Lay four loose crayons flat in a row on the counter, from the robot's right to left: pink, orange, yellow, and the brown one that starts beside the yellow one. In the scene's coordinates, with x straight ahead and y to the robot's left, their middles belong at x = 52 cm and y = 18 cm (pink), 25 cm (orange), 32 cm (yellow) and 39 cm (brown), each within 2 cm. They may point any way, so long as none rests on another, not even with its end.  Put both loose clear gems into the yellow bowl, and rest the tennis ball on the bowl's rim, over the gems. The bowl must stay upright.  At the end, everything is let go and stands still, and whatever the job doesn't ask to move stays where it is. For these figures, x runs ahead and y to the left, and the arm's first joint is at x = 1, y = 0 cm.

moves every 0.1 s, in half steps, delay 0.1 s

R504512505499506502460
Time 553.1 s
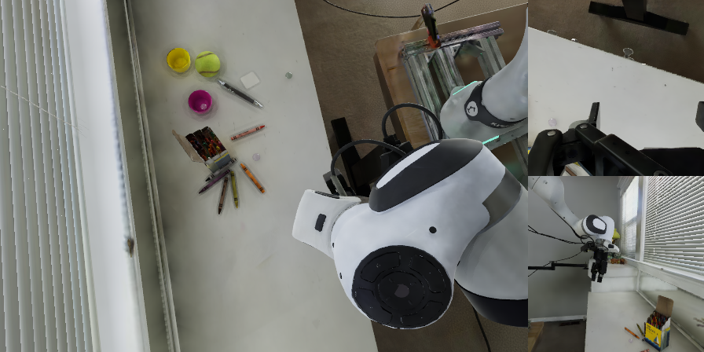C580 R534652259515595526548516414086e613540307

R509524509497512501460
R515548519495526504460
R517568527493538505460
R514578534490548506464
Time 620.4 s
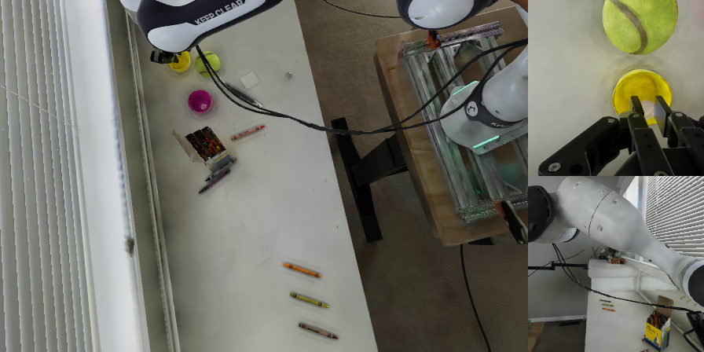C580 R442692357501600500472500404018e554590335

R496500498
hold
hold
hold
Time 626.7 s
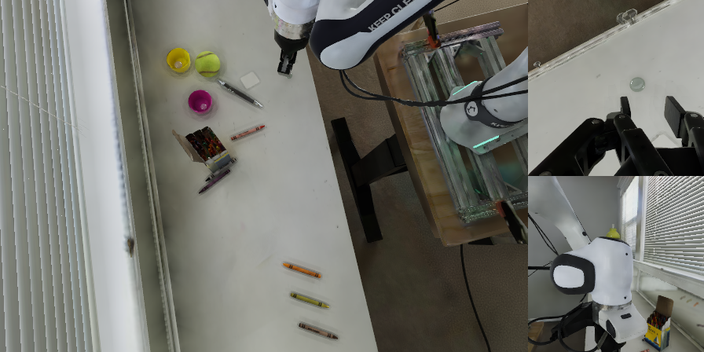C580 R513691348500600500473500404038e595546327

R502518505
R500520504
R500522504
R500524504
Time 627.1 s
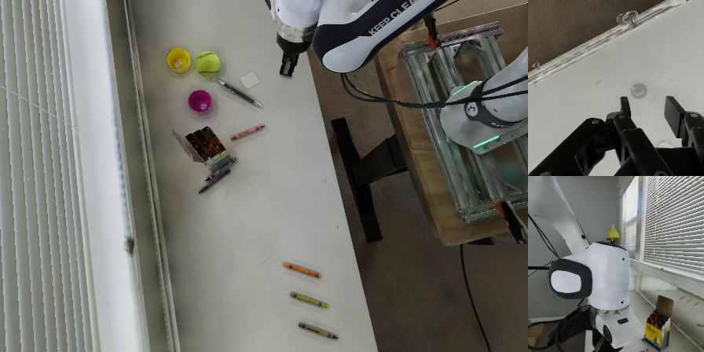C580 R513694348500600500473500404038e594547328

R499524506
R499520506
R499512506
R499506506
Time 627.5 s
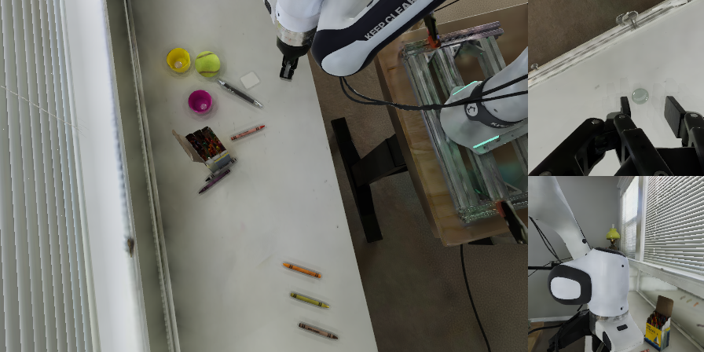C580 R514697348500600500472500404038e592548328

R499502506
R499500506
R499500506
R499500506
hold
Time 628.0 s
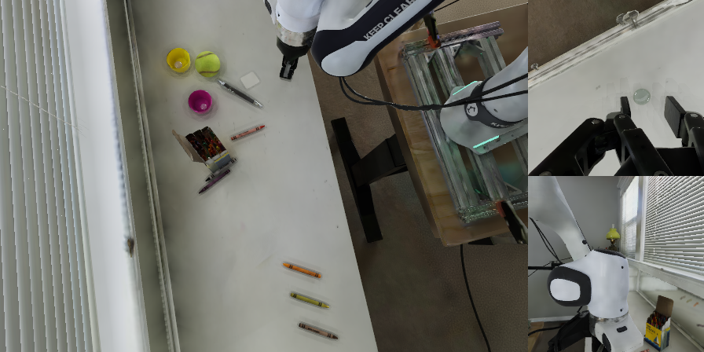C580 R514697349500600500472500404038e591548329

hold
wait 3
R500510500
R501516498
R501518498
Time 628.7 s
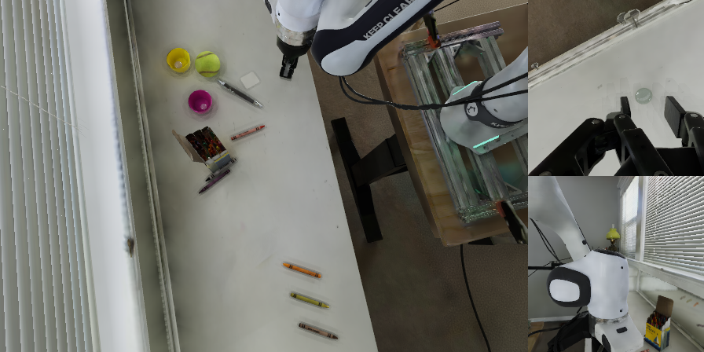C580 R513697349499600500472500404038e591548329

R501518498
R500516500
R500516500
R500516500
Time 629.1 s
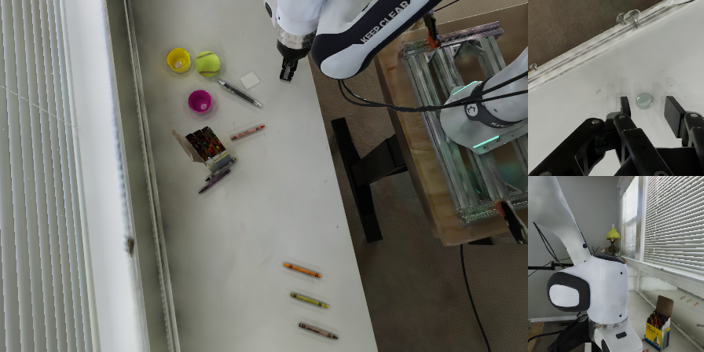C580 R514700349499600500472500404038e589549329

R500516500
R500514500
R499510502
R499506502
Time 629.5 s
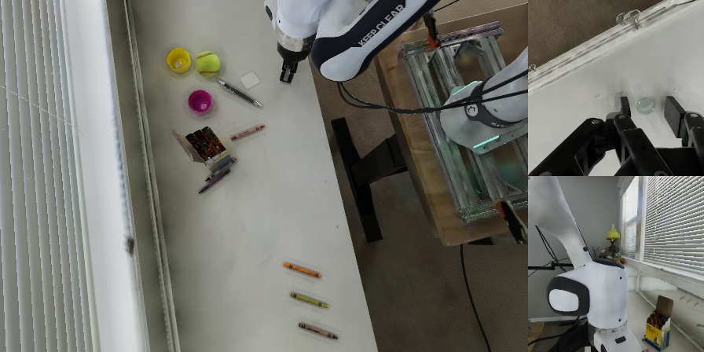C580 R514702349499600499472499404038e588550330

hold
hold
hold
hold
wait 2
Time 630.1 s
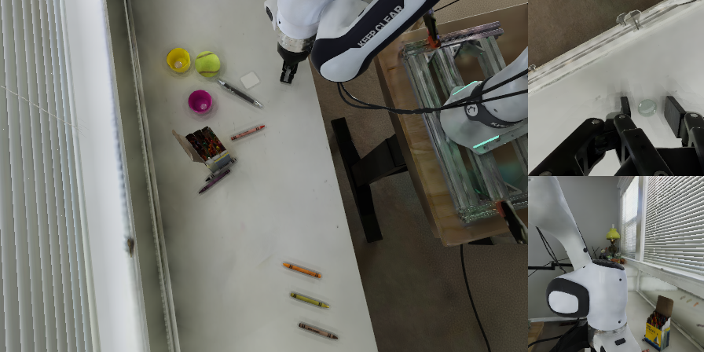C580 R514703349499600500472500404038e587550330

hold
hold
hold
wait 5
R499500497501500498462
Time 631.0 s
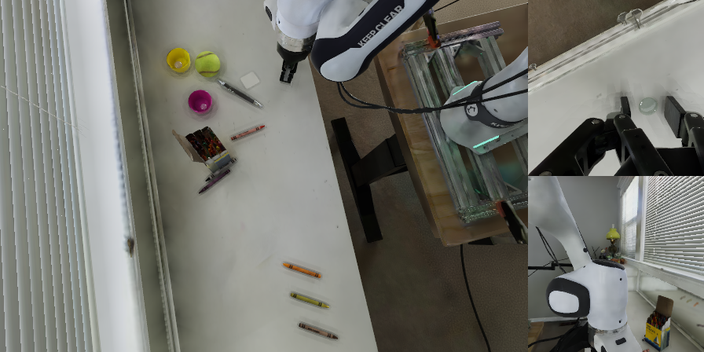C580 R514703349499600500472500404038e587550330

R499500497501500498462
R499500497501500498466
R501500498499500497475
R503500499499500497484
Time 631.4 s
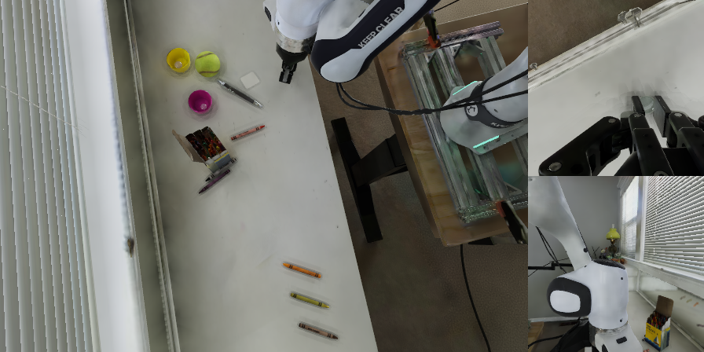C580 R513702349499600501472500404017e587550330

R504500500499500497484
R504500500499500497484
R504500500
hold
hold
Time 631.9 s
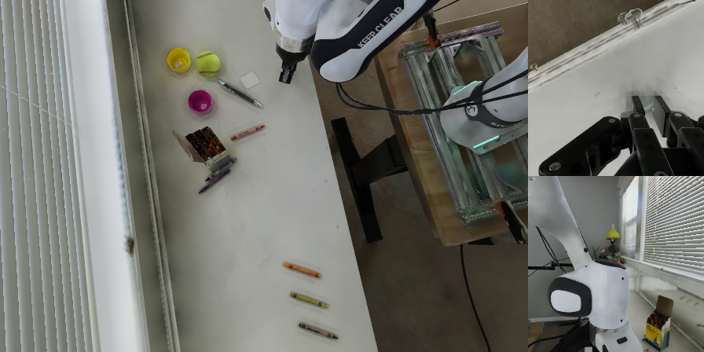C580 R514702349500600500472500404017e587550330

hold
R503480499
R500458500
R496412500
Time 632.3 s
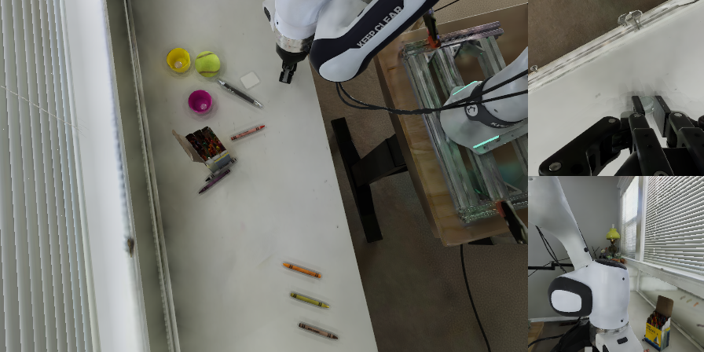C580 R514702349501600500472501404017e589549329

R490368502
R466368500
R446384499
R431412498
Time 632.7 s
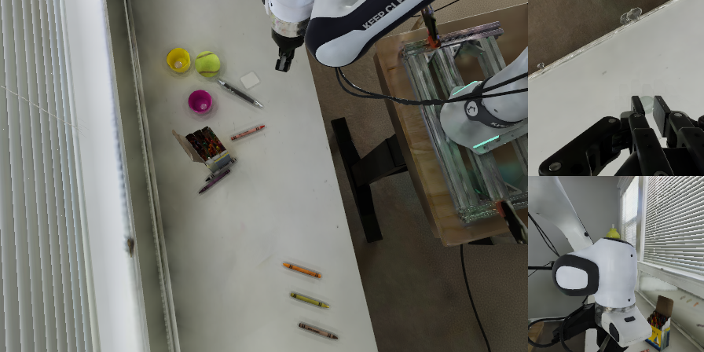C580 R509686351501600502472502404017e594546327

R445450494
R435476495
R422494498
R403502499
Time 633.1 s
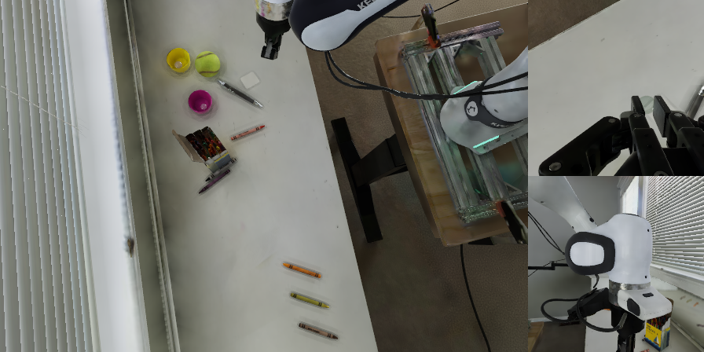C580 R501679352501600502473502404017e594546327

R413506498
R408508499
R404508502
R394504503
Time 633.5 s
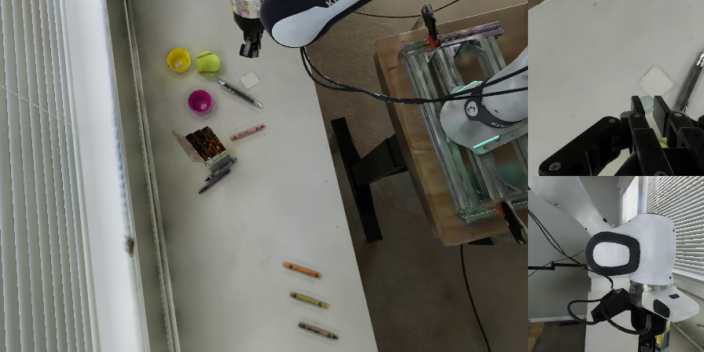C580 R489679353501600501473502404017e586551329

R409502502
R406504503
R403504504
R393502505
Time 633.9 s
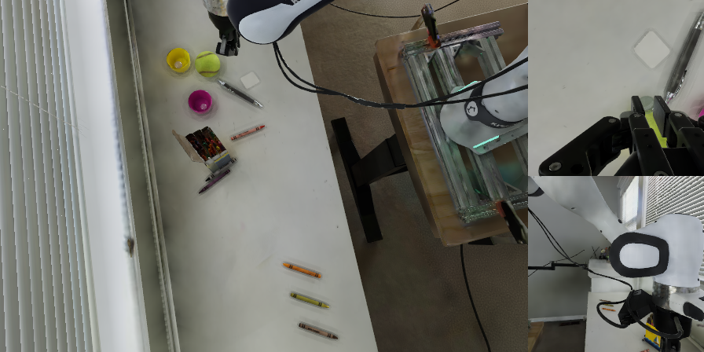C580 R477680354501600501473501404017e578556331

R410502505
R407504505
R401506507
R392504509
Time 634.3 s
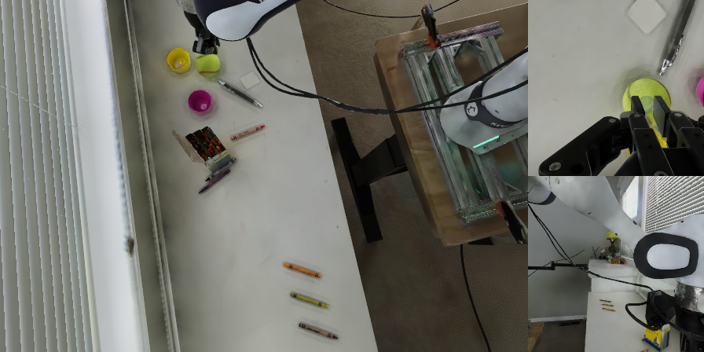C580 R465680355501600501473501404017e571564332

R408504508
R412522508
R423536509
R428542508
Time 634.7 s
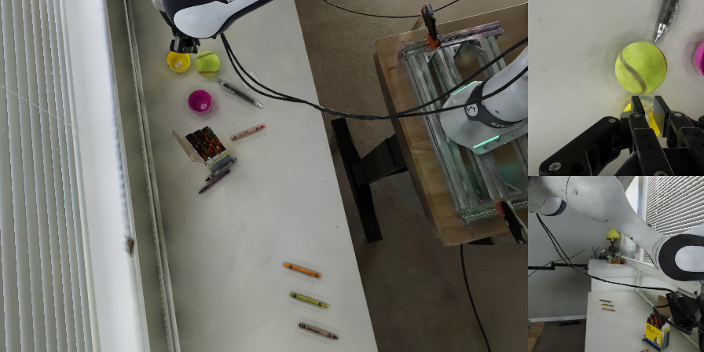C580 R453682356501600500473500404017e563574333

R435540507
R444532507
R459518506
R469516507
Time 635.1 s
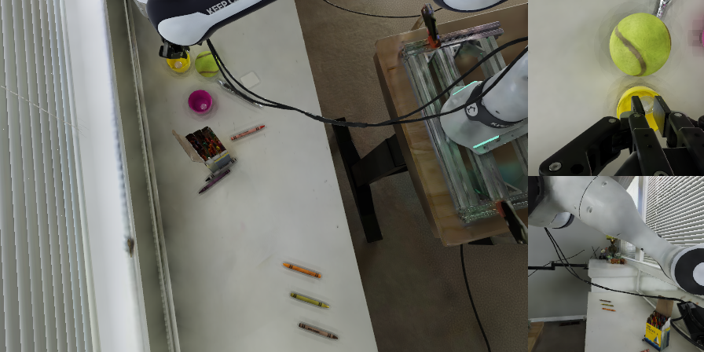C580 R447688357501600500473500404017e558581334

R478514504
R482516504
R485516503
R487516502
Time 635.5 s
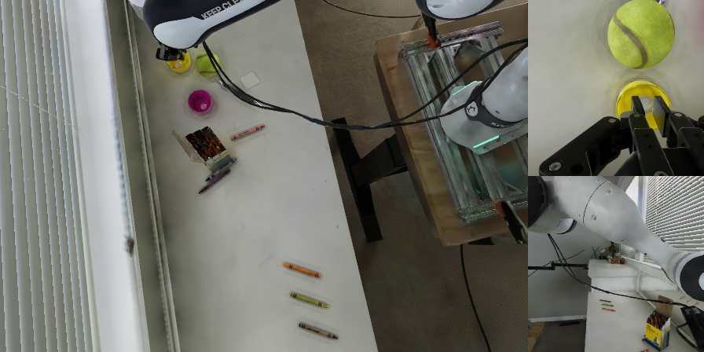C580 R446690357501600500473500404017e556584335

R487516502
R487514502
R487510502
R487504504
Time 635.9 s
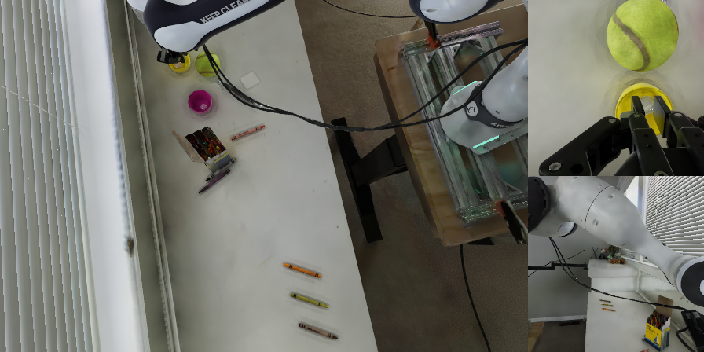C580 R446693357502600500473500404017e555586335

R487500504
R487498504
R487498502
R489498503
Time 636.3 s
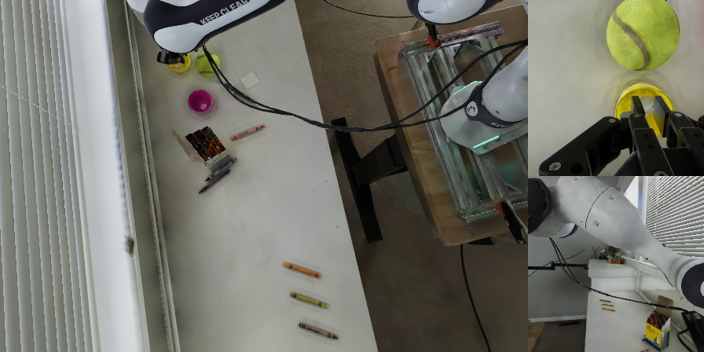C580 R446693357502600500473500404017e555586335

R489498503
R492500503
R493502501
R496502500
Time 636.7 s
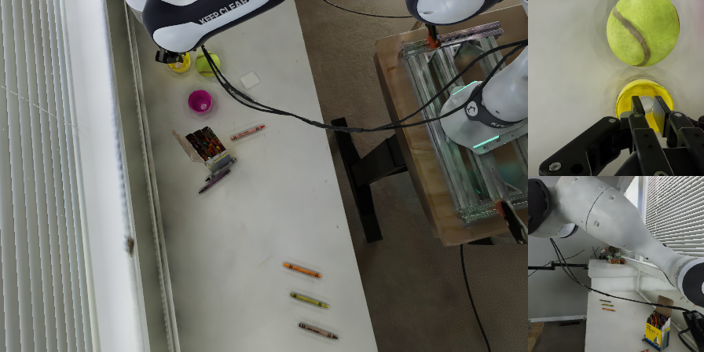C580 R445692357501600500472500404017e555587335

R496502500
hold
hold
hold
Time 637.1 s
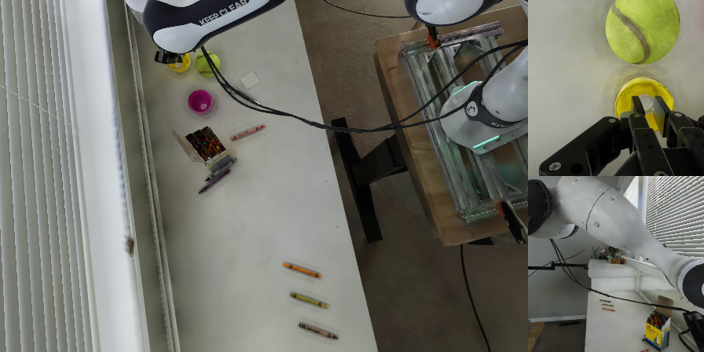C580 R444693357501600500472500404017e555587335

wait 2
R502506501
R502512501
R502520501
R504524502
R504518502
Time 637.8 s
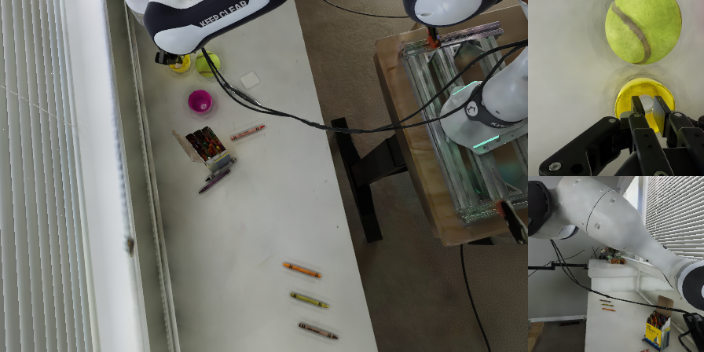C580 R444695357500600500472500404017e555588335

R504510502
R502504501500500500514
R502500501500500500507
R502498501500500500507
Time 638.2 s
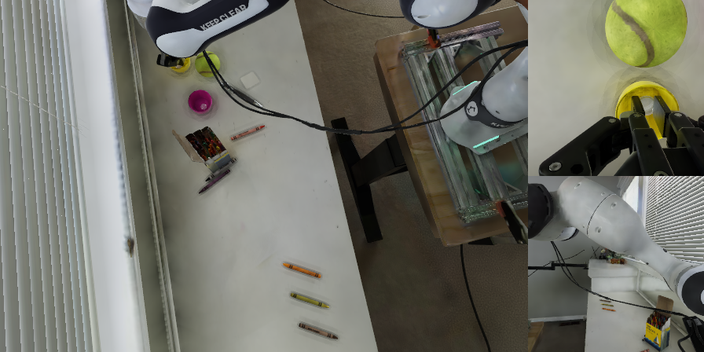C580 R444696357500600500472500404024e554588335

hold
hold
hold
hold
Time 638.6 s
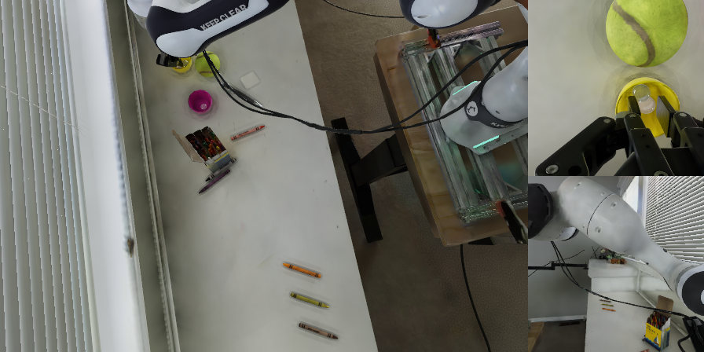C580 R444696357500600500472500404023e555588335

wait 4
R503480499
R503462499
R515436497500510500540
R531416493498522499540
R554426488497534496540
R573444482497542494540
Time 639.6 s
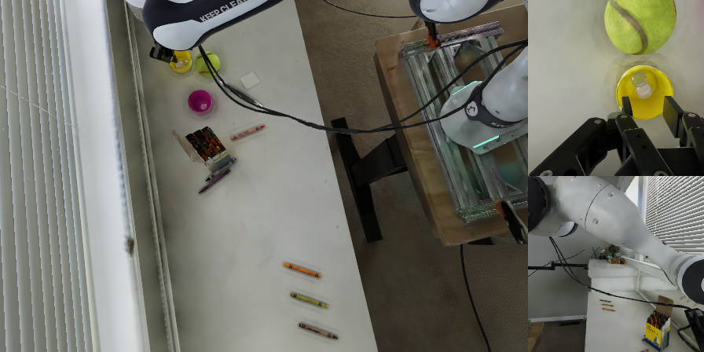C580 R443687358497600502464501407044e557583334

R585470475497548494540
R587488471496550495535
R568496474496536498526
R559502477496532498517
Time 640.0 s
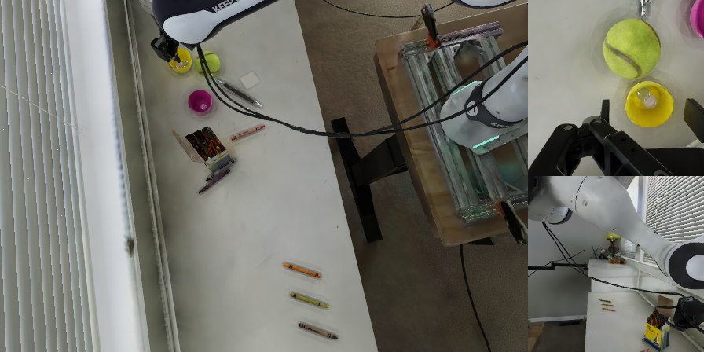C580 R453684356500600502443502418084e562574332

R551504479496530500508
R546506481496528500500
R539504482496524500500
R532506483496518500500
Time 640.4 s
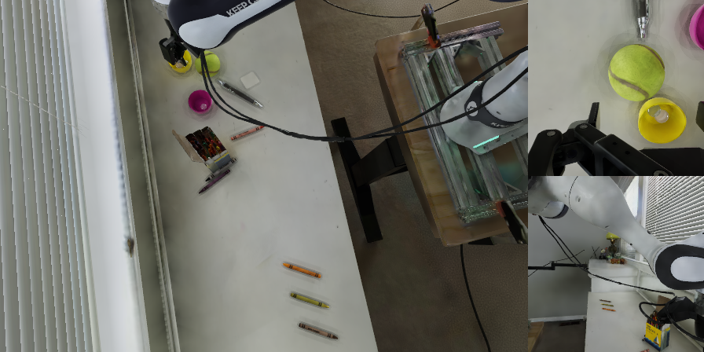C580 R458685356501600502434502425088e564571331

R524508483496514500500
R522510484496510503500
R519512485496510503500
R517510484497508501500
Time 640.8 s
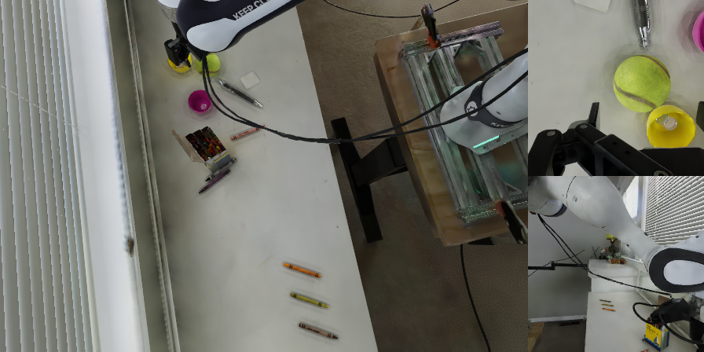C580 R460687355500600502429502429088e565569330

R515504485496506500500
R510498485
R507496486
R506494488
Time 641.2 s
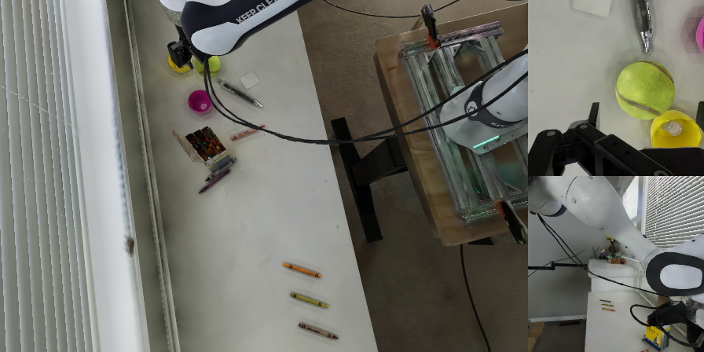C580 R461688355501600502429502430088e565569330

R506496488
R506496489
R505496491
R503498495
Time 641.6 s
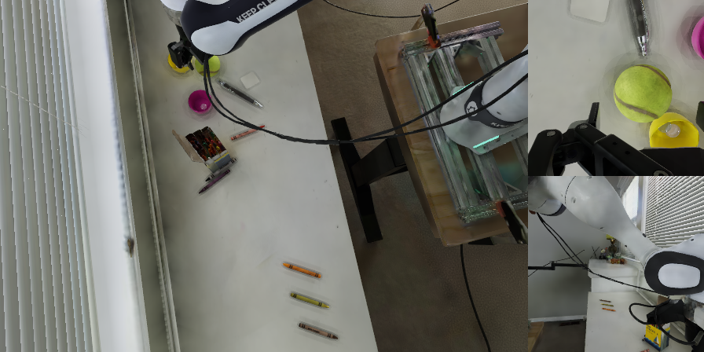C580 R462688354500600500428500431088e566568330

hold
hold
hold
hold
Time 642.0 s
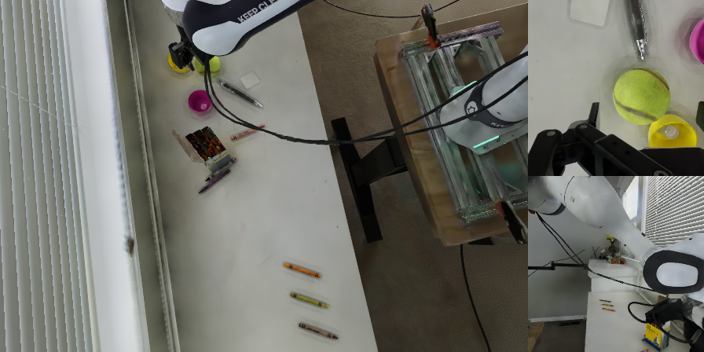C580 R462687353500600500428500431088e566568330

R496514503
R496528503
R495540502
R494546503
R492546503
R489542503
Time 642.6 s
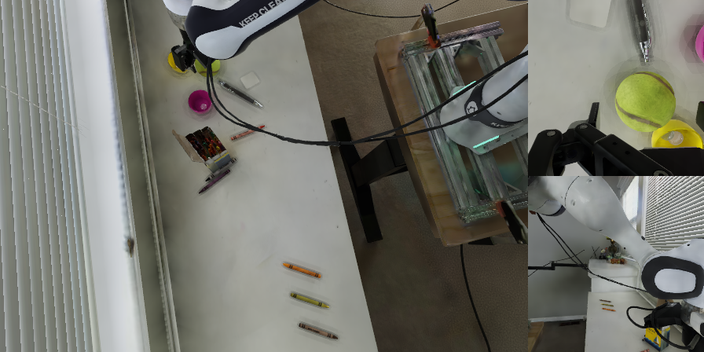C580 R463692353500600500428500431088e565569330

R489536503
R489532503
R489530503
R489528503
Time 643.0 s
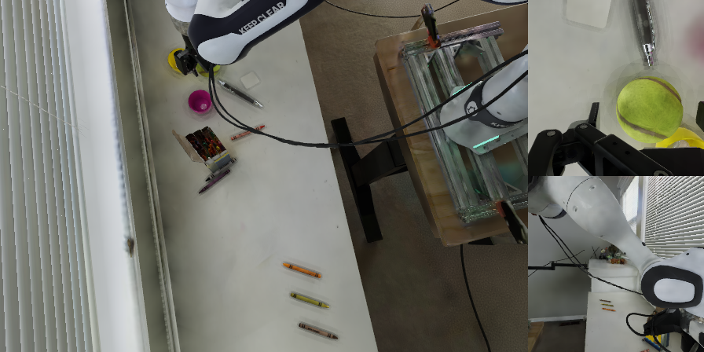C580 R463695353500600500427500431088e564571330

R489526503
R487522502
R487518502
R487514502
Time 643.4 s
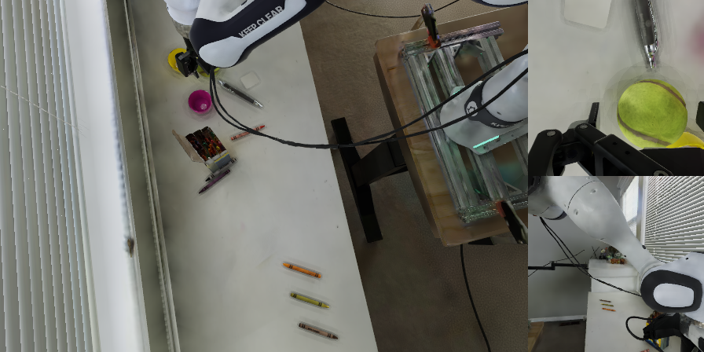C580 R463697353500600500427500431088e563572330

R487512502
R487512502
R487510502
R487508502
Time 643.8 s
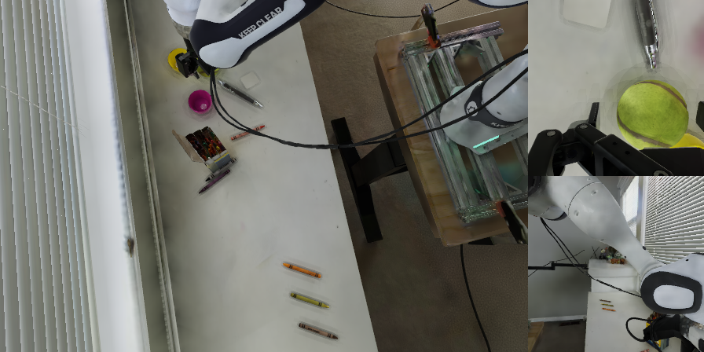C580 R463698353500600500428500431088e563572330

R490504502
R495502502
hold
hold
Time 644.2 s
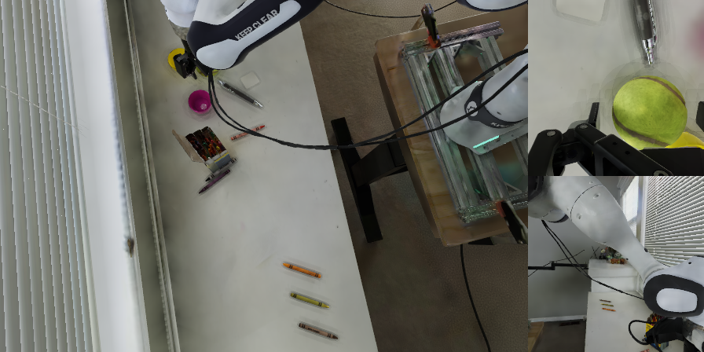C580 R461699354500600500428500431088e562574330

R504496500
R504498500
R505498498
R505498498
R505498498
R505498498
R504498500
R504498500
R504498500
R505498498
R505498498
R505498498
R503498499
R503496499
R503496499
R501496498
R501496498500500500460
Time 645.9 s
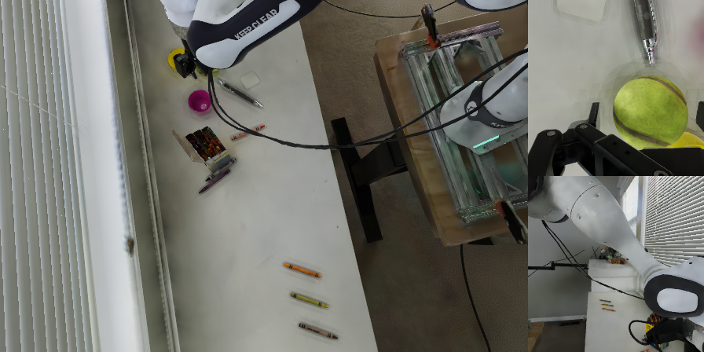C580 R461699354500600500428500431088e562574331

R501498498500500500460
R501500498500500500460
R501500498500500500460
R501500498500500500460
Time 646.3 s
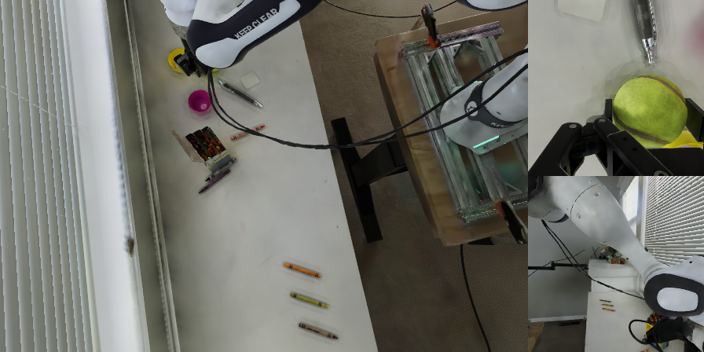C580 R461698354500600500428500431063e562574331

R503502499500500500460
R501502498500500500460
R501502498500500500460
hold
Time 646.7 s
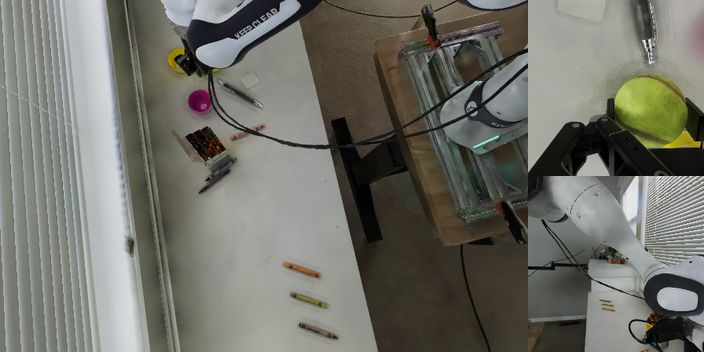C580 R461698354500600500428500431062e562573330

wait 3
R500480500
R500458500
R481420506500496500490
R463386510500490500490
R437402517502484501490
R424436521502482501490
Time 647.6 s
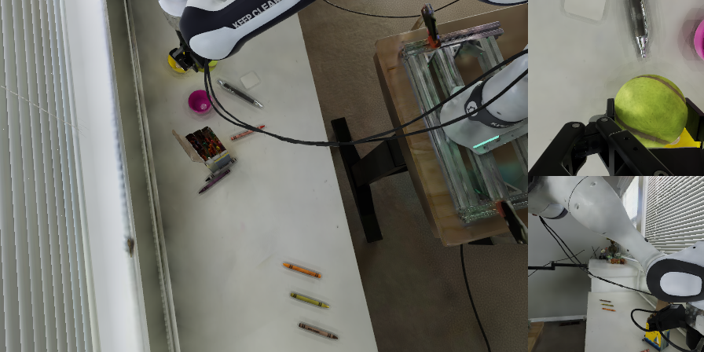C580 R459686353500600499430500428062e563571330

R422476525502482501490
R425504526502484501490
R430518526503486499490
R441520523503490499490
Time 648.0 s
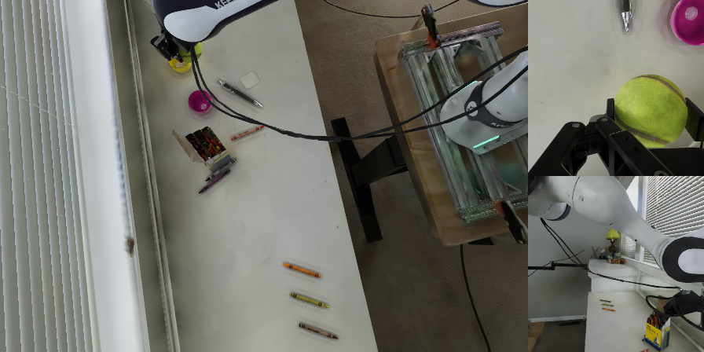C580 R451681355500600499436499423062e562574331

R449522521503492499490
R456522520504492500490
R461522518504494500490
R466522518504494500490
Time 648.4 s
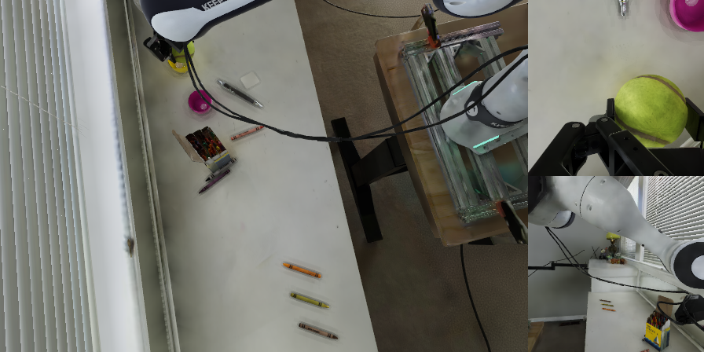C580 R447684356500600498439499421062e558580332

R466522518504494500490
R467520519504494500490
R470518518
R474514516
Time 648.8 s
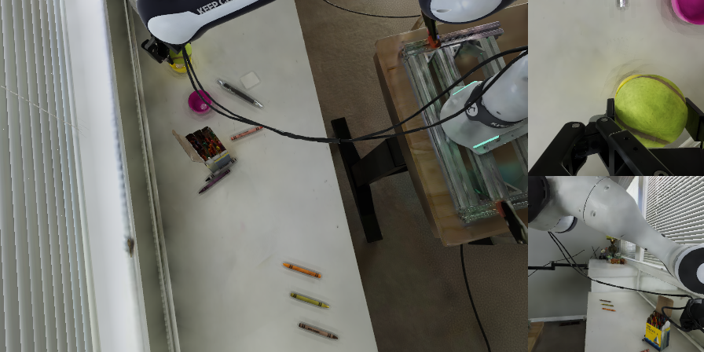C580 R445686356500600498440499420062e557582332

R479510514
R482506513
R482504513
R484504514
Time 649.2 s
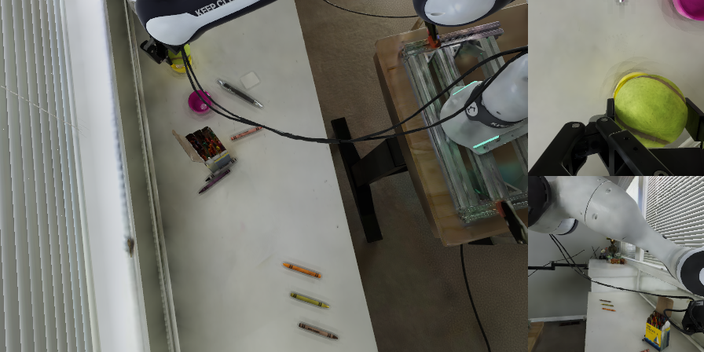C580 R445687356500600499441499420062e556584333

R483504511
R485502508
R488498505
R493496501
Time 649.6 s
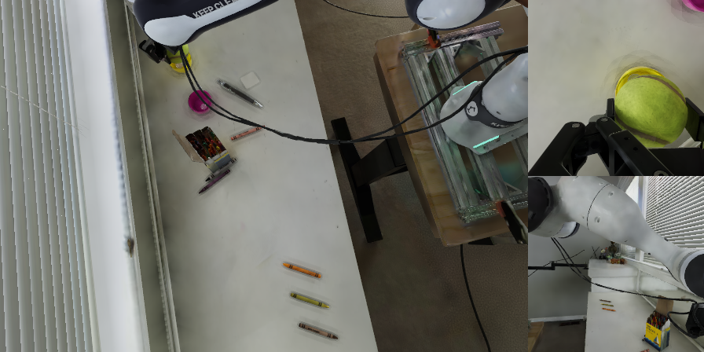C580 R443688358500600500441500419062e555586333

R497494501
R501496498
hold
R504500497
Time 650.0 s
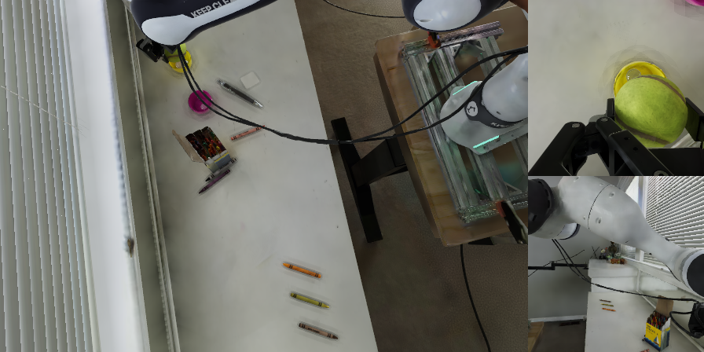C580 R442688358500600500441500419062e555587333

R503500499
R504500500
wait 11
R500506500
R498516499
R498516499
R496520500
R493522501
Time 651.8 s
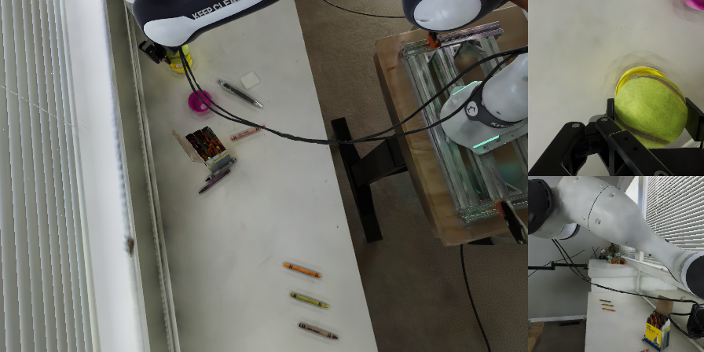C580 R444689358501600500441501419062e555587333

R490520502
R487524502
R486526502
R485528503
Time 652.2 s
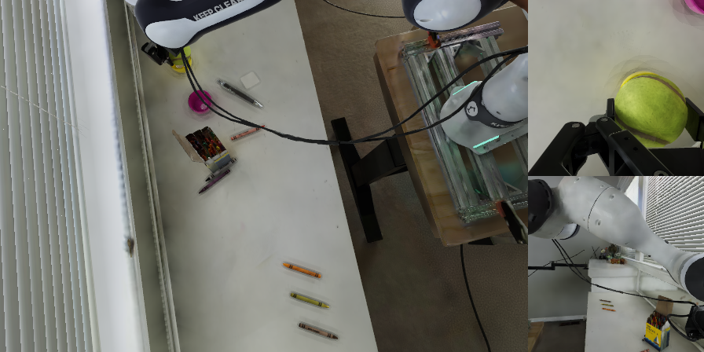C580 R444690358502600500441501419062e554587333

R485530503
R485526503
R483520502
R483516502
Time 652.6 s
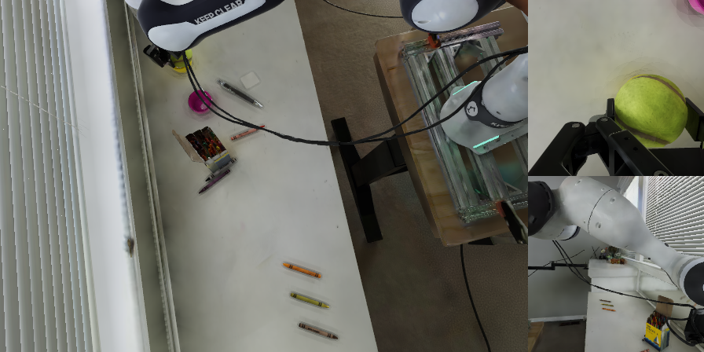C580 R445692358502600500441501419062e554588333

R482512504
R483512502
R483512502
R485512503
